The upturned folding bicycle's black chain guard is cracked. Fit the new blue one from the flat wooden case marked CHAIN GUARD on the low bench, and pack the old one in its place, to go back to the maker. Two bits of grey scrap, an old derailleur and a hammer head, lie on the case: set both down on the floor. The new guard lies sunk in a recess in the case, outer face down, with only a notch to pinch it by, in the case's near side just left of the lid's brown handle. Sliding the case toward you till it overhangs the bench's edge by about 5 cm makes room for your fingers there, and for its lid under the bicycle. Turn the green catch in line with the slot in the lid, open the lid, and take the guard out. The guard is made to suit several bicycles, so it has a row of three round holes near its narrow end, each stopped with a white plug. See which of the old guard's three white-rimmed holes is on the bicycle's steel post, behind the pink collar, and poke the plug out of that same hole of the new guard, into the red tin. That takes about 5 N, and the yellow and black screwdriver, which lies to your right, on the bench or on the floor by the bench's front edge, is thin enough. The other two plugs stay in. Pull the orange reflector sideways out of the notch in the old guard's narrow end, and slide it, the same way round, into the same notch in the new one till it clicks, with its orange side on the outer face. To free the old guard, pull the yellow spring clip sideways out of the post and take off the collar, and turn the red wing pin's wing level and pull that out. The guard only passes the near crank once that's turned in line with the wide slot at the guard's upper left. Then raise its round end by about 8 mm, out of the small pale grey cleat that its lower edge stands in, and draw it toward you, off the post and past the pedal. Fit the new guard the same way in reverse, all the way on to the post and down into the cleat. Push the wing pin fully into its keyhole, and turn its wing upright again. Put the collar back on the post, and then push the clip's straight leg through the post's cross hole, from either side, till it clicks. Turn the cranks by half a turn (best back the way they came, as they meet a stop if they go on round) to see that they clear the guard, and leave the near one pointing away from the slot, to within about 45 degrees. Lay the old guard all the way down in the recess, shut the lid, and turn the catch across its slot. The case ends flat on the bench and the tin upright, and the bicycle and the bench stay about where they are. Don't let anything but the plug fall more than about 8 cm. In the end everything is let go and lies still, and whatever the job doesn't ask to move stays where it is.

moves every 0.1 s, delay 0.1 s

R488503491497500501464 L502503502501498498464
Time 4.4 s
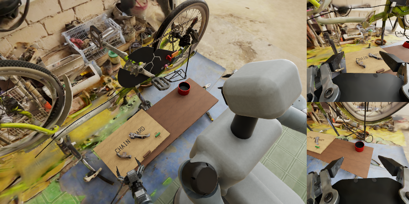C557 R610762462428559536543498590102e694711349 L463761330456525586589500546102e576720227

R475505483494499502464 L503505504501495495464
R467505478493498504473 L505506506501494494473e499487490
R477503485496498503491 L504501506501496497491e489482482
R477503485496499502500 L508505506501497496500
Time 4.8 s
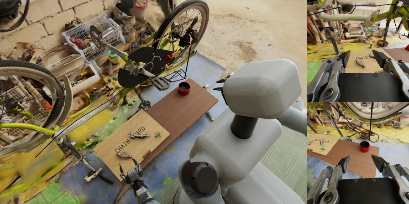C557 R602764456426559531542506590067e694712350 L463762331451526583585494552067e577718226

R473505482494499502500e503496505 L507506506501496495500
R467504477493498504500e504495508 L506506507501495494500e494490491
R478505483496498502500 L504503505501496496500e485486483
R478505483495499502500 L507505506501497496500
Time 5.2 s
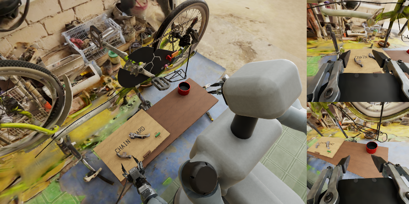C557 R592765449423558526541514590067e694712352 L465765333447529580581488558067e575714223

R473505481494499502500 L506507506501495495500
R468505478494498503500e504496514 L505506507501494494500e493495494
R477503484496498502500e507489515 L503502506501496496500e484492488
R478506482496498501500 L505505507499498496500
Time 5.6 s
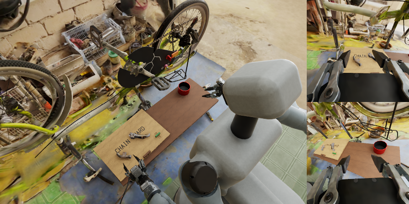C557 R582767443421558521540522589067e694712354 L466767335443531576575482563067e573713221

R473507481495498502500 L503508506499495495500
R467506477494497503500e501499519 L502507508500494495500
R477503485496498501500e505491521 L502504507500496497500e487500494
R478505484497498500500 L500505507499496497500e481500492
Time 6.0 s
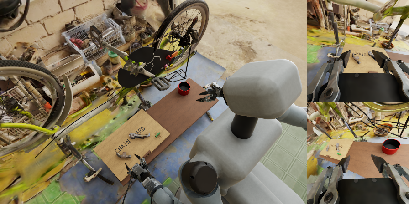C557 R572770436419557515537529588067e695712360 L467771336440536572570479569067e572713221

R474508482497498500500 L502509507498496496500
R467508478496497501500e498501526 L502509509498495495500
R476504485498498501500e502493527 L500505507499496497500
R478506484499497500500 L499504507499496497500e488508500
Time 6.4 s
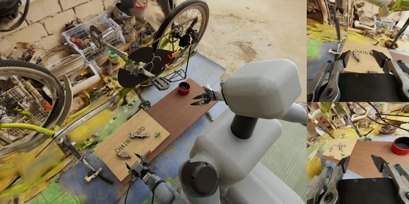C557 R562773430419557511535533588067e694712368 L467775338438542566564477574067e568716220

R473509482498497499500 L499509506498495496500e485510500
R467508480498497499500e491507531 L500509510497495496500
R476504486e495498530 L500506508498497497500
R477506485500497499500 L499504508499497497500e491512505
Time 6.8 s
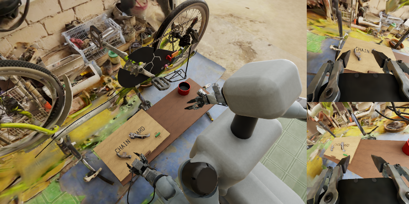C557 R552776424419559508533534588067e692714378 L467779340436548560557477579067e564720222

R472510484500496498500 L497509506497495496500e488515507
R467510482501496499500e481516528 L498510509497495496500
R477506488e488506526 L499505508499496498500
R478508486501497498500 L498507507498496497500
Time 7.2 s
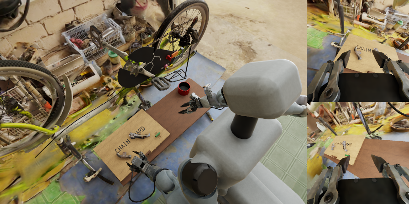C557 R542780418420560505531533589067e687718387 L466782342435553554550478583067e562726225

R473511486502496496500 L497512507496495496500e486518510
R466511484502496497500e472525520 L496511509496495496500e482520512
R476506490501497499500e481510523 L499507508498498498500
R477508488502497498500 L498507507498497498500
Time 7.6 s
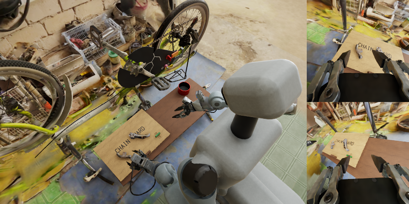C557 R532784412423564503528530591067e678726393 L465786344434559546544480588067e558733230

R473512489504497496500 L497512505496495496500
R467512483503495496500e465524516 L496512509496494496500e481520516
R477508490502497497500e475509522 L497507507498496497500e475512506
R477509490503497497500 L498507508497498498500
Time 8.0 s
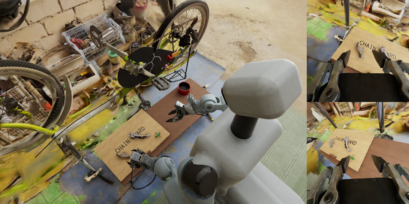C557 R522788407426567502525525594067e667733398 L464791346434565538536483592067e555740236

R472512487504496496500 L497510506496496497500
R467513484504495496500e460514519 L496512509496495496500e481518520
R478509491503497497500e472502524 L497508507498496497500e474510509
R478509492504497497500 L496507508497497498500
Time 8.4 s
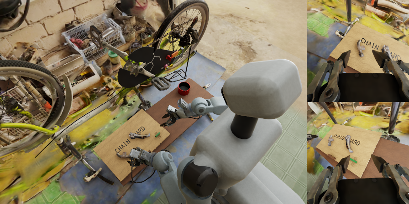C557 R511793402430571502522519596067e655739404 L463795347436570531530486594067e549745242

R473512488504496496500 L497511507496496497500
R467514484504495495500e452500528 L496512509496495496500e480514521
R478510492504497496500e465495525 L497509506497496497500e474508510
R477509492504496497500 L495507507497497498500
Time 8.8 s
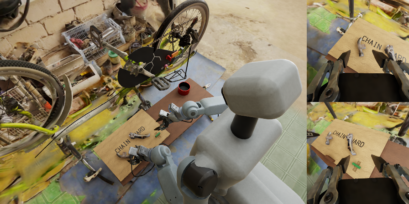C557 R501798398434575502518513597067e640740413 L462799349437575523523490597067e543750249

R473513489504496496500 L497511506496496496500
R470513486504496496500 L496512508496495496500e486511523
R479510491504497497500e464493515 L496508506497496498500e482506514
R483509494503497497500e469492512 L496506505497498499500
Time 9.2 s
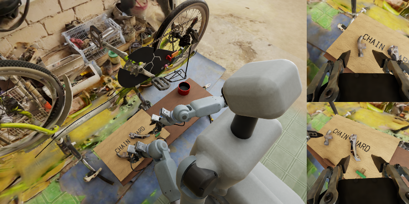C557 R491802393438578503514507599067e625740417 L460803351440579515517494598067e538753256

R483508495503497497500 L498507504497498498500
R484507495503498497500 L498506505498497498500
R488507496502499498500e476492508 L499505504499498498500e489503509
R490505497502499498500e479488511 L499505503499499498500e487501505
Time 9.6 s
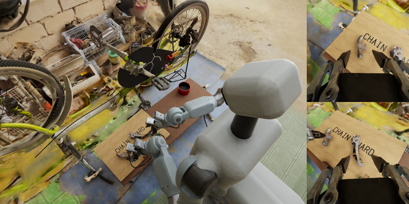C557 R485805390441580503511504599067e615738420 L460806353442581510513497599067e535755261

R491504499502499499500 L497503502498499500500
R492502498501499499500 L499502503
R495503498e485488510 L500502502499499499500
R494502498501499499500e483484513 L499502501
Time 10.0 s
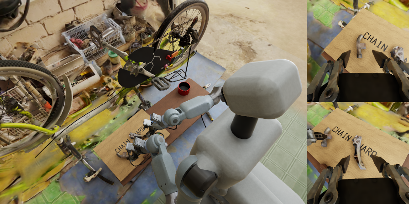C557 R482807389442581504510503599067e609736422 L459807353442581508512499599067e532756263

R494502501503498499500 L499502502500499499500e491500503
R494502500 L499502502e490500503
R497501499e488487509 L498500501499499500500
Re490487510
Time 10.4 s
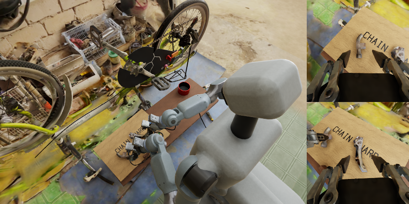C557 R480808388443582504509501600067e604732425 L459808354443582506511500599067e530756264

R499499503
hold
hold
hold
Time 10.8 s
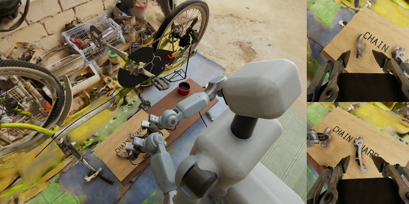C557 R480808388443582504508501600067e601729427 L459808354443582506510500599067e530756264

R494507500500499500500 L495508501
R489513500500498500500 L490513502500501500500
R489514500500497500500e481489504 L488514500
R493509501e482484508 L491509499
R494507503 L493508499
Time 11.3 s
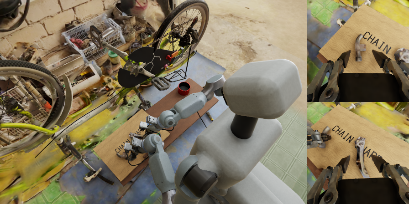C557 R476812388443582502506501600067e597727428 L456812354444582506511500599067e528756265

R494507500 L493507500
R495507499 L493506499
R496506500e488490503 L494505499
R497506499e487488504 L494505499e493498497
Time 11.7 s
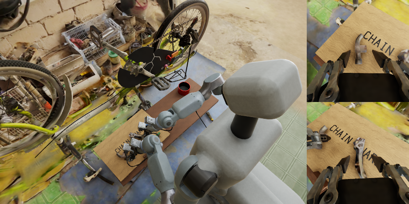C557 R474814388443582502506501600067e594725428 L454815355444582506511500599067e527756265

R496504501 L494504500e493498498
R497505500 L495504501
R497504499 L497504501
R499502499500500500460e494495501 L498502499500501500460
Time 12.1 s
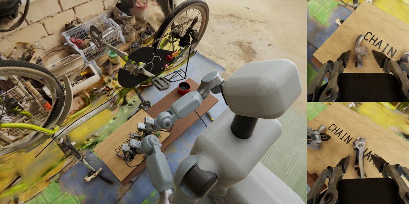C557 R473816388443582503505501600067e590722429 L453817355444582506511500599067e525756265

R500501499500500500460e495495502 L499500499500501500460
R500499500501499500460 L499499499500500500460
R499499499500500500460 L500500500500500500463
R499499499500500500460 L500500500500500500464
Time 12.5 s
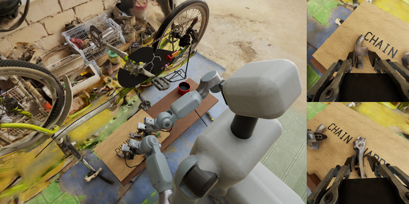C557 R473817388443582503505500600041e589721429 L452817355444582506512500599037e525756264

R499499499500500500460 L500500500500500500464
L500500500500500500464
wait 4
R504483499500499501490 L504479497500502500490
R508467497499498502490 L509458495500505500490
R516468493497497504490 L516463491502511502490
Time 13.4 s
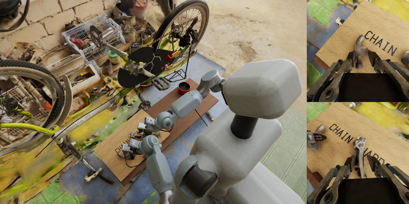C557 R474813388443582502505501600041e591720431 L454813353445583507514501599037e525755262

R524478488496496505490 L525480487502515501490
R522490490497496503490 L523496485499512500490
R524495487496495504490e522491510 L522496489500511500490
R530496485495495506490e530492510 L525497487501514501490
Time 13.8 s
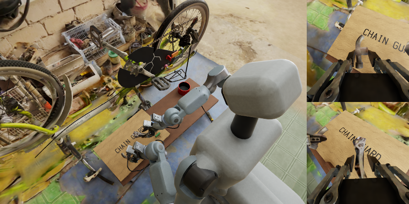C557 R482805385438578496500505600041e600717436 L462806349446582517531500595037e524748248

R530500489496496504490 L523498487500512500490e482470462
R530500486496495503490 L524498486500512500490e477467465
R532498484495494505490 L525496487500515501490
R530501488496496504490 L525500486499513500490
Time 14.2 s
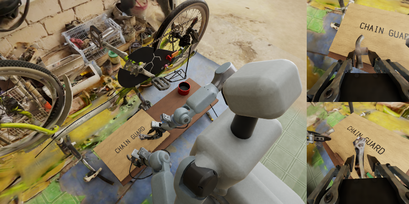C557 R492803380433573487492510599041e611714439 L471806344450582527548500588037e518736234

R531502487496496504490e533501499 L524499487500512499490
R532498484495494505490e537500498 L526497486501514500490
R530501487495496503490 L522498486500512500490
R528499487495496504490 L524499486499512500490
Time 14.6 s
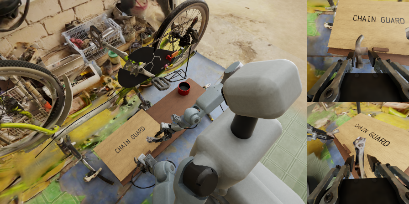C557 R504804376429568479485514598041e624713439 L481806338456582536563500577037e513722223

R533498485495494505490 L525498486500514500490
R531502488496495503490 L524500488500512499490
R530502487496496504490 L521503488500513500490
R532500484495495505490 L522503489500515500490
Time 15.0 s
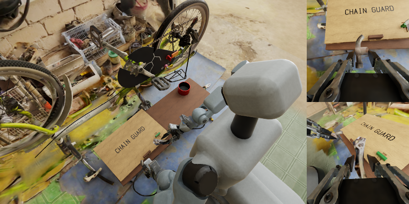C557 R515803371426561471477518596041e634710439 L490805333463582544576500565037e506709218

R531504487496496502490 L519505487499512500490
R529506488497495502490e523500493 L517508489500512500490
R531507485497494503490e523501491 L519511489500515500490
R527510490498496502490 L514510489499511500490
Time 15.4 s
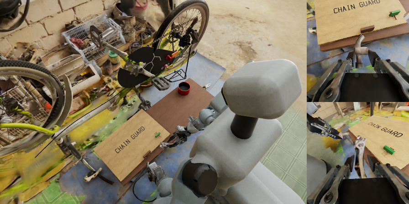C557 R526804366426555462469521593041e642709437 L498808330472582550587500549037e498699217

R524515491500496500490 L512513491499511500490
R526520489502495499490 L512516494500515500490
R524518490501496499490 L508515493500512500490
R517523492503496497490 L504517494500511500490
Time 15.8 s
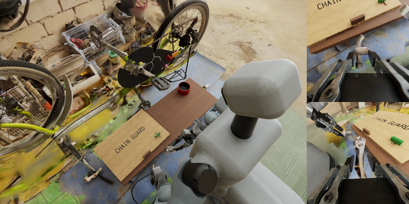C557 R536809362428555458463520591041e646710435 L503813326482582554595500532037e493695219

R513531493507496495490 L506522496500514500490
R510527493506497496490e496513495 L502519496500512501490
R507528493506497495490e496515493 L500522498500512501490
R504534496508497493490 L501528500500514500490
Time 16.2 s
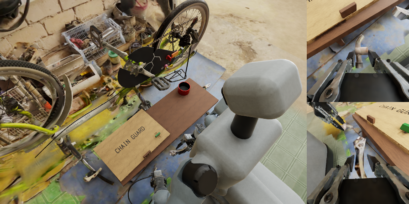C557 R540820360433563460459514590041e644714434 L506821325493582556599499514037e492696220

R501526497506498495490 L498525499500510500490
R502526497507498495490 L495526499500511501490
R503534497509497493490 L498530501500515501490
R503527494506497495490 L496525500500511501490e507519504
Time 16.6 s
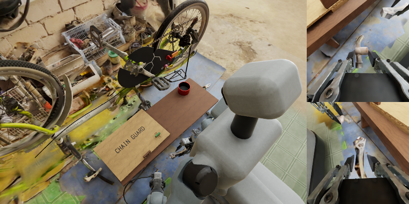C557 R540832360440573466457507590041e639720432 L507831325504582557600499494037e493702222

R502527497506498496490e492517490 L495526500500510500490e507521505
R504533499507498494490e492520487 L498529501500513500490
R502528497505499495490 L494526501500511501490
R500521498503500498490 L495522501501506501490
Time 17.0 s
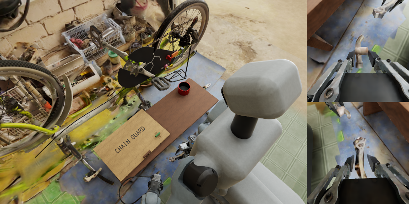C557 R541844359447580471455502589041e634726429 L507842324514582555597499477037e495710224

R501517499 L497520501
R502515499501499499490 L499518500500502500490
R502512499 L499514501
R502510498 L498511502
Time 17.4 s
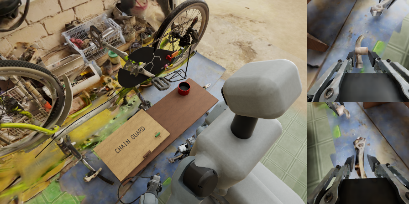C557 R540850359448581473455500589041e631730426 L507850324516582554596500472037e497716227

R503508497 L500509501500501500490
R503507497 L500507501
R503506497 L499505502500501500490
R503506497500500499490 L499505502
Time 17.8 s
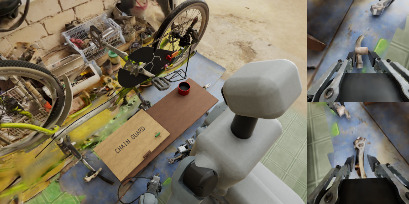C557 R541853360448581473454500589041e630731425 L507854324516583554596500471037e498719228

R502505497 L499505502501501500490
R502505497 L500505502
R502504498 L500503501
R502502498
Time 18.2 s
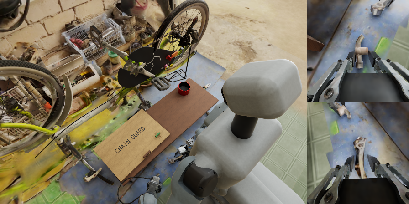C557 R541855359449582474454500589041e629732425 L506856324517582554595500470037e498721229

R502500497
R502500497 L500499502
R502500497
R501500498
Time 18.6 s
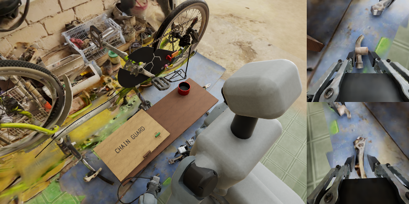C557 R541855359449582474455500589041e629732425 L506856324517582554595500470037e498721229

hold
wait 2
R501500499500499500521 L500500500500501500526
R500500499501500500521 L500500500500501500526
R500500500501500500519 L499500500500500500523
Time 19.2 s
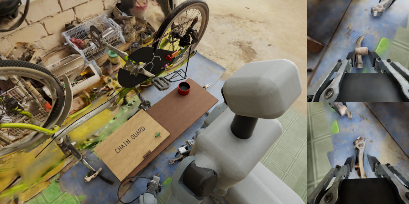C557 R541855359449582473454500589048e629733425 L507856325517582554595500470046e498721229

R500501501500500500507 L500501498499500500508
R501501502
R501501503
R500500502
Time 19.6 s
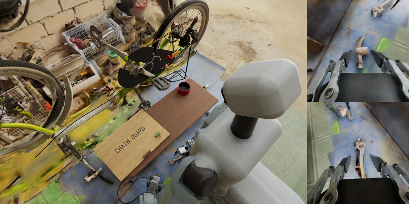C557 R541855358449582473454501589061e629732425 L506856325517582554595500470061e497720229

hold
R500476501499499499500 L500478500500501499500
R500452502498498499500 L500457500500502498500
R497437501492493498500 L499445504499506494500
R497436500486489497500e515464522 L503444506498511490500
R493437509487488497484e513466519 L497444508499513490500
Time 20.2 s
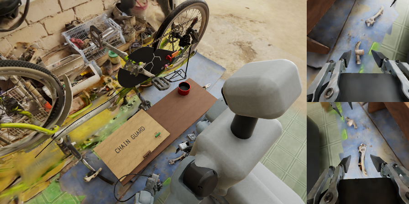C557 R543838358455581463448510585061e633722432 L507840324527582550593492464061e490709227

R493439512487489496484 L495445508499513489500
R482443519490491499488 L492447511500513490484e485482505
R474450529495494501500 L488448515501513491484e489491506
R471467531500498503500 L484460521503510495488
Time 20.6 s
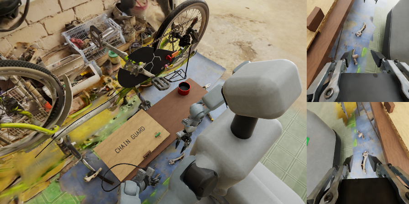C557 R540815363466575443437527573046e635711438 L507818326550576541581476447053e482699229

R470482529504501505500e498496502 L479474525506507500500
R474490526504502504500e499501500 L481481524506506500500
R482493516502501503500 L487487516504504500500
R481497517504502503500 L483494520506502502500
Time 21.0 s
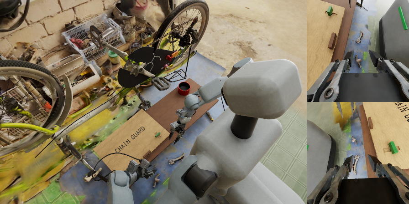C557 R530807374462575446436520574046e634707440 L501807334557572540574477437046e480702232

R475497521506503505500 L482499524508502503500
R471497525506504506500 L479500528509502504500
R480498518504503504500 L484500520506501503500
R483499515504503503500 L486500517505501503500
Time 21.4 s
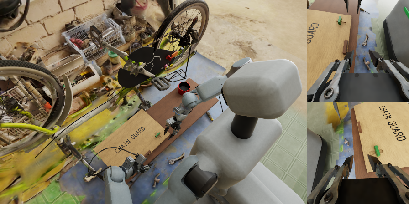C557 R521807382455576453438512578046e632708440 L495806343555570545572486432046e480708235

R483498513504502503500 L488501515505501503500
R485498512503502503500 L489501515505501502500
R487499511503502502500 L491501511504500502500e504513505
R490499508502501502500 L492501509503500501500
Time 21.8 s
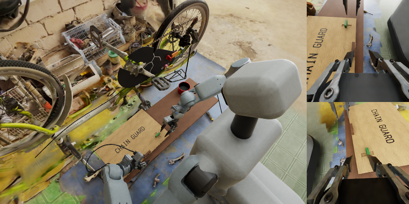C557 R515807387451577459441505580046e630708441 L491806348554569549571494430046e480712238

R491499506502501502500 L494500508503500501500
R493499506 L494501507
R494499504 L495500506502500501500
R494499504501500501500 L495500506
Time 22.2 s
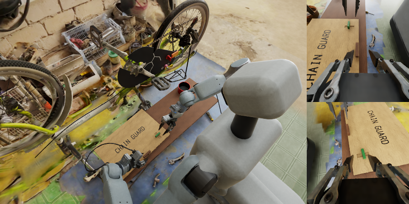C557 R513807390449577461442502581046e629708441 L489806351553568551571497430046e481715239

R493499504 L495500505502500501500
R493498504501501501500 L496500506
R495498503 L497501504
R498499500 L498500502
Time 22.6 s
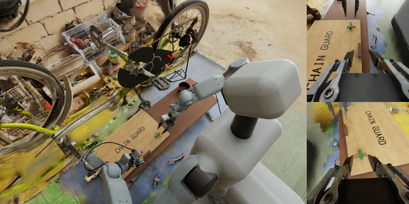C557 R511807392448577463442501582046e628709441 L488806353553567552571499430046e482716240

hold
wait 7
R497510499 L500511500
R495518497 L500519500
R497521498 L500520500
